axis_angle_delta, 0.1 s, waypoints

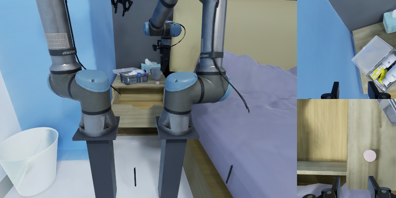R 546 -180 123, -1 7 -100, 100 6 0, 45. L 585 120 485, 47 23 -85, -12 -94 -32, 47. Camera -563 -1 375, 91 -7 -40, -6 -100 3

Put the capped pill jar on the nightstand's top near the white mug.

done
